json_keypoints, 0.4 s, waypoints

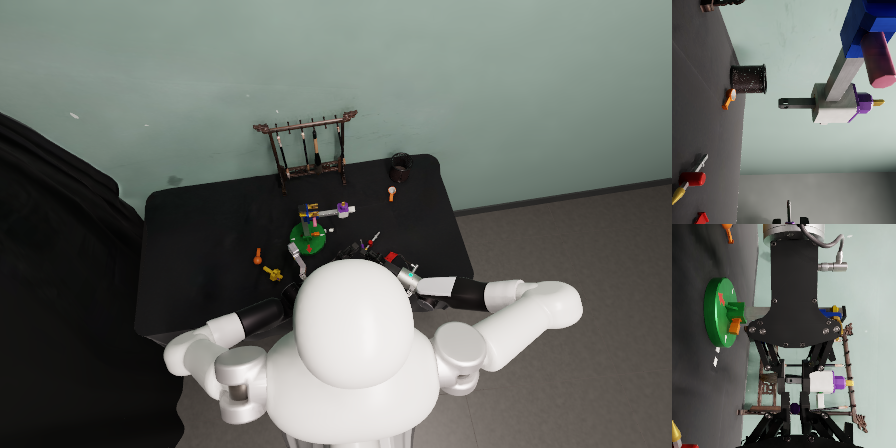R 378 -93 148, 64 77 -1, 2 1 100, 9. L 399 -61 147, 60 -80 0, 0 0 100, 18. Camera -40 21 1267, 43 -2 -90, -10 -99 -2
{"right": {"points": [300.6, -184.7, 149.4, 377.6, -93.0, 133.2, 378.1, -92.8, 162.0]}, "left": {"points": [327.0, 34.4, 147.2, 399.1, -61.5, 166.6, 399.3, -61.5, 128.4]}}

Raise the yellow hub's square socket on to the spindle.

{"right": {"points": [334.3, -182.2, 178.9, 430.3, -116.1, 148.7, 433.1, -114.1, 168.4]}, "left": {"points": [313.4, 189.2, 146.2, 363.4, 78.8, 156.2, 372.7, 86.4, 119.5]}}
